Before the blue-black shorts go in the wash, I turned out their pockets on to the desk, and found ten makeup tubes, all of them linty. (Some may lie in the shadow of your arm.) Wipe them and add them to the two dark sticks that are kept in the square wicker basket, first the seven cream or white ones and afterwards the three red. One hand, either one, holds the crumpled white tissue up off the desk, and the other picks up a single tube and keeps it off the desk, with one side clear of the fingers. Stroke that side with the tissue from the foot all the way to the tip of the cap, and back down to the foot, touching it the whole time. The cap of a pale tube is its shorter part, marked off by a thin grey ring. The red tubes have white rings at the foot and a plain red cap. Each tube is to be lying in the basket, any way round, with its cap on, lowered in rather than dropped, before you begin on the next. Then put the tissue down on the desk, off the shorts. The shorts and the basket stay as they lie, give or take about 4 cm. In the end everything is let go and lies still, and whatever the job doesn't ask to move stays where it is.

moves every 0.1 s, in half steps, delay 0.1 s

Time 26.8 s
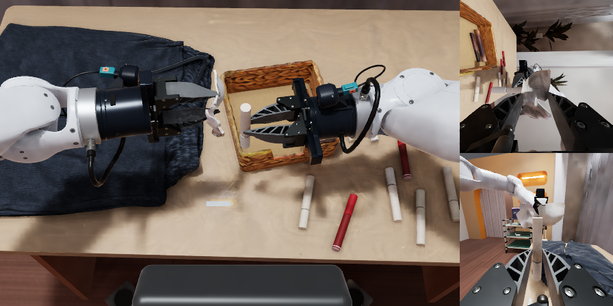C562 R504662345401500488488500599014e595614299 L497648346599509513509400501039e396596289

L504502498
L504500498
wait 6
L502500497
L503500495
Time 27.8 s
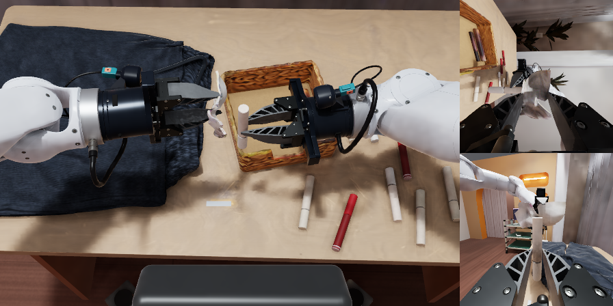C562 R504663345401500487487500599014e594615299 L498649345599509513509400501039e396596289

L503500495
L503498495
L504498498
L504500501
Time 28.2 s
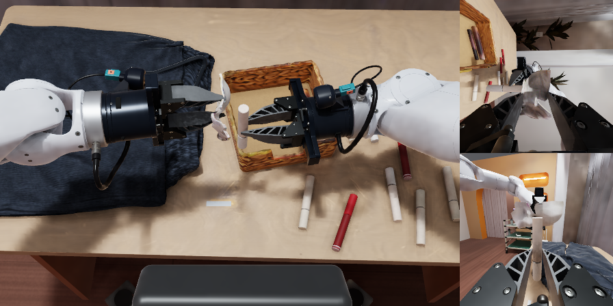C562 R504663345401500487487500599014e594615299 L499648344599509512509400501039e396596289

L506500502
L507500500
L507500500
L507502500
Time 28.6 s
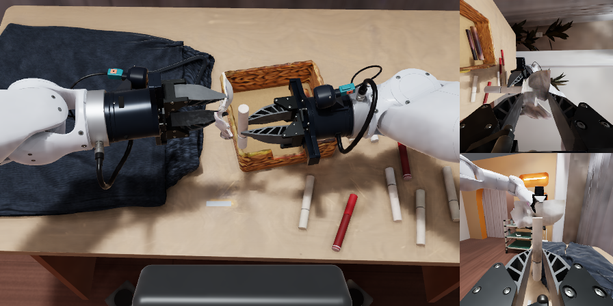C562 R504663345401500487487500599014e594615299 L500648345599509513509400501039e397596289

L507502500
L507502500
L507500500
L500500500
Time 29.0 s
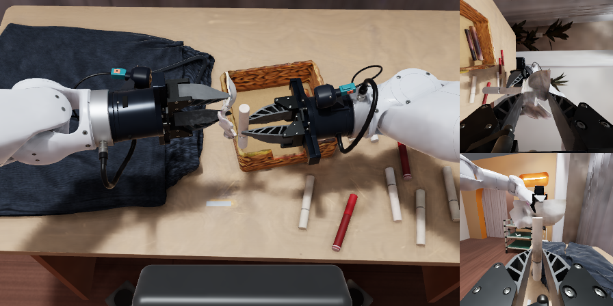C562 R504663345401500487487500599014e594615299 L501648345599509513509400501039e397596290

L500500500
L497500501
hold
L498510499
L500520500
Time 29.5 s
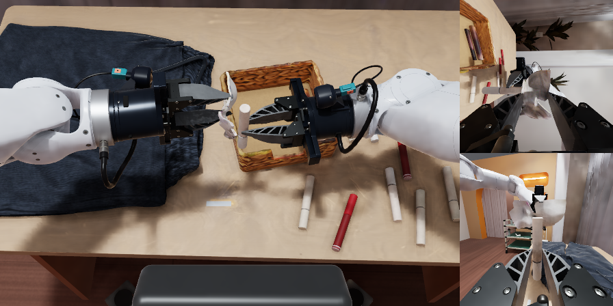C562 R504663345401500487487500599014e594615299 L501648345599509513509400501039e397596290

L500540500
L497556498
L498570496
L499578497
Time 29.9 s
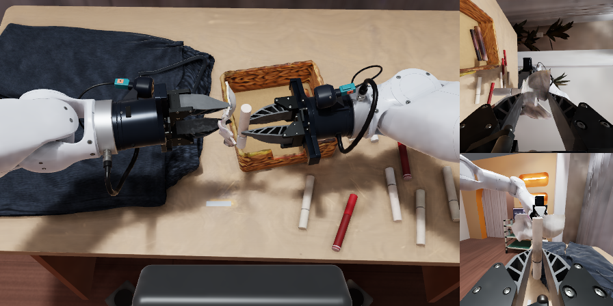C562 R504663345401500487487500599014e594615299 L501654345599508513508400500039e399599293

L502552497
L502552494
R497496501 L499566494
R497496501 L497572493499502497490
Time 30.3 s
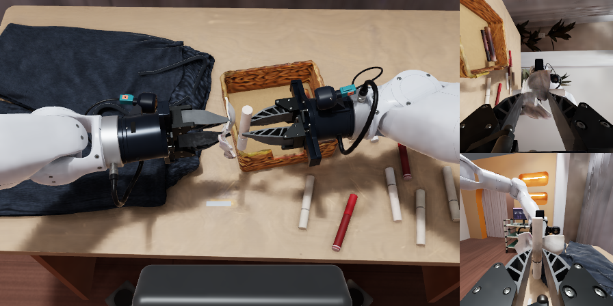C562 R504664345401500487487500599014e594615299 L501666346599507513507400500039e403606296

R496494502 L500566493499502494490e522560510
R496492502 L502550494500500486490e524564506
R496492502 L503534495501500477490
R496494502 L503518495501502479490
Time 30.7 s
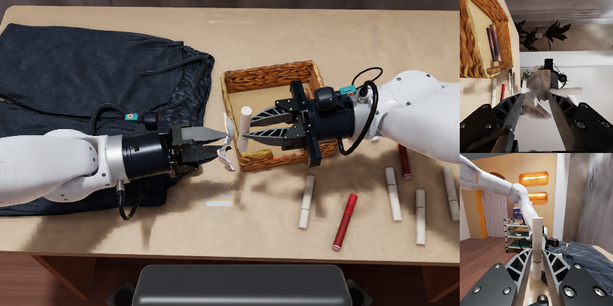C562 R504664344401500487487500599014e594615299 L501675346599500513500400499039e407615299

R499496502 L503500495502502482490
L501470496499500490490
L498452496
L498426499
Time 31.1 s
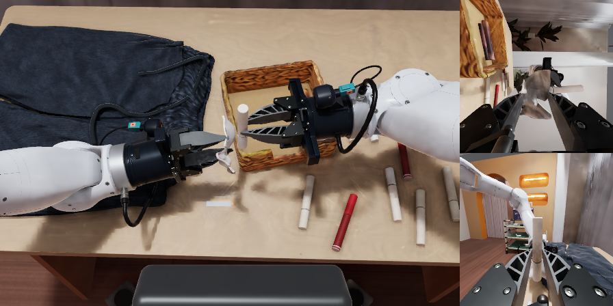C562 R504662345401499487487499599014e594615299 L501674345598489513489401499039e409620299

R503506499 L500416500
R502508497 L500412500e463464473
R502510497 L499414502e464470471
R503510495 L501420503503500502490
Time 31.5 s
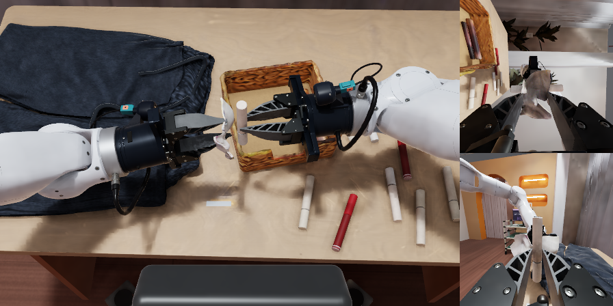C562 R504661345401498488488499599014e594615299 L500660344599490513490401500039e402612295

R503510495 L503430502502500511490
R503510495 L504448501499502516490
R503510495 L503462499499502521490
R503510495 L501478498500500519490
